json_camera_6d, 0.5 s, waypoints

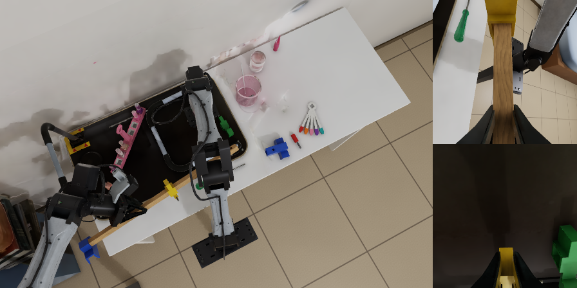R -46 -74 1252, 3 34 94, 93 -34 10, 12. L -213 182 1026, 80 18 58, 44 48 -76, 16. Camera 1249, 0 -26 -97
{"right": {"position": [-0.046, -0.074, 1.252], "rotation": [-0.358, -0.875, 0.326, 0.933, -0.345, 0.099], "gripper": 0.012}, "left": {"position": [-0.213, 0.182, 1.026], "rotation": [0.412, -0.861, -0.299, 0.441, 0.476, -0.761], "gripper": 0.016}}

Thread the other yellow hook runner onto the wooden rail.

{"right": {"position": [0.013, -0.100, 1.180], "rotation": [-0.415, -0.907, -0.078, 0.896, -0.422, 0.137], "gripper": 0.008}, "left": {"position": [-0.213, 0.183, 1.026], "rotation": [0.412, -0.860, -0.301, 0.439, 0.477, -0.762], "gripper": 0.000}}
